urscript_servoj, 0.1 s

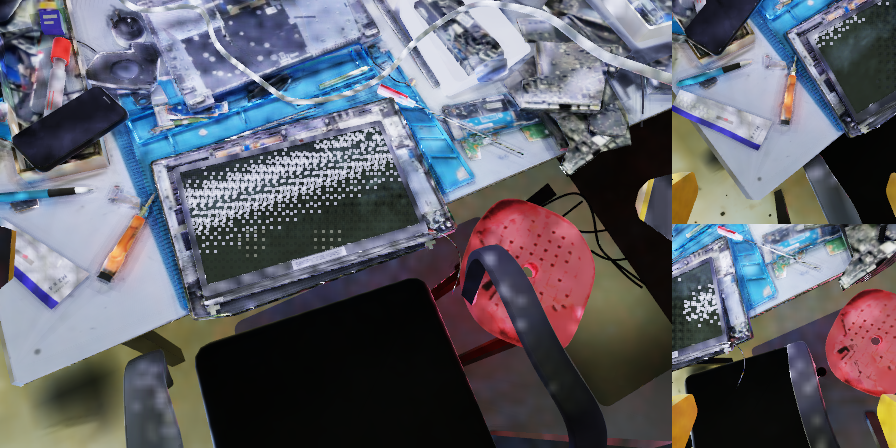R joints 28 65 66 -55 8 37, 266 -279 233, 58 16 -80, -10 -96 -27, 94. L joints -5 81 85 -66 15 12, 326 335 250, 43 -29 -86, -37 -92 12, 94. Camera 157 109 591, 35 -16 -92, -19 -98 10
servoj([0.4949, 1.1276, 1.1477, -0.9642, 0.1387, 0.6508]) # right
rq_move(0) # right
servoj([-0.0813, 1.4140, 1.4764, -1.1495, 0.2597, 0.2181]) # left
rq_move(0) # left

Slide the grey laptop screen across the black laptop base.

servoj([0.6076, 1.1179, 1.0820, -0.8784, 0.2409, 0.8423]) # right
servoj([-0.1210, 1.4582, 1.4610, -1.0959, 0.3279, 0.2536]) # left
